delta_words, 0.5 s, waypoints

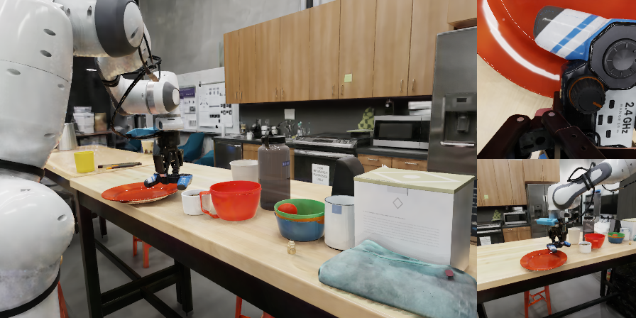R -232 218 1015, -2 100 0, 36 0 93, 58. Camera 282, -1 15 99, 100 4 0

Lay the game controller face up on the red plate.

R left 77 up 8 away 28 ccw 15 close 40
